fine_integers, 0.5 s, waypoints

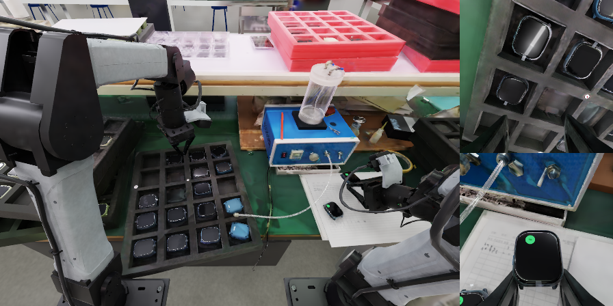R 247 -355 63, 74 26 -62, 33 -95 -1, 37. L 352 139 108, -2 3 -100, -82 -58 0, 49. Camera -62 2 516, 69 -2 -72, -1 -100 1
24710,-35495,6283,-26659,-4391,-12798,3679,35177,13918,10759,-27742,14402,403,4933

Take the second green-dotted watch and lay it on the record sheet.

24469,-34797,1750,-26152,-4594,-13233,3016,36690,16922,9214,-24396,19188,-251,4953
